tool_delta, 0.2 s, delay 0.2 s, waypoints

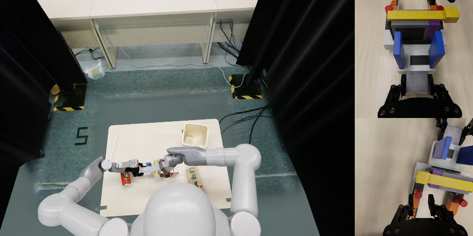R -103 1210 259, -28 96 -5, -29 -3 96, 26. L -238 1273 289, 77 64 6, 8 -1 -100, 36. Camera 1299, -1 89 46, 100 2 0

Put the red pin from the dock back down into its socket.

R497492491485521525476 L500500500499501500464
